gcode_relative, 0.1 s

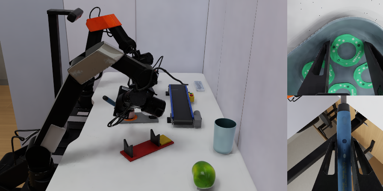R 223 -146 121, -43 75 -51, -17 -62 -77, 15. L 309 165 16, 29 -16 -94, -47 -88 1, 40. Camera 354 -1099 573, -3 92 -40, 100 4 0

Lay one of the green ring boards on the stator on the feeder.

T1 G91 G1 X0.0 Y0.0 Z0.0 A0.0 B0.0 C0.0 S0.0
T2 G91 G1 X0.2 Y-0.1 Z1.4 A-0.1 B-0.3 C0.0 S33.5
